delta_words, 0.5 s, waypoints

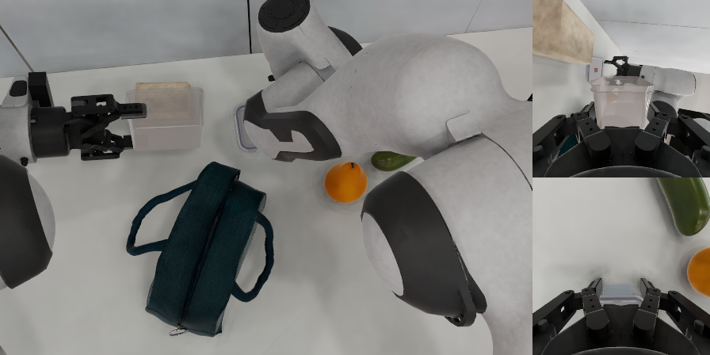R 90 998 494, 21 98 3, 14 0 -99, 58. L -191 880 419, 97 16 15, 14 -98 15, 74. Camera 1017, 0 93 36, 100 0 0

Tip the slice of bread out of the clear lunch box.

R left 3 up 8 near 1 tipaway 0 open 1 L right 5 down 2 away 15 tipaway 42 cw 2 tipleft 3 close 40
